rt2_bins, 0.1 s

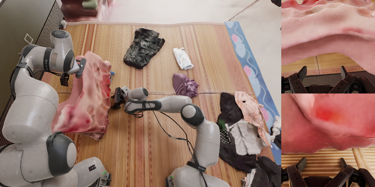R 524 263 13, -4 80 -59, 100 5 0, 89. L 517 464 365, -8 29 -95, -100 1 9, 89. Camera 75 5 1134, 44 1 -90, 6 -100 2

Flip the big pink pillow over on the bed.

0 128 126 128 129 128 128 1 128 119 132 130 129 129 1
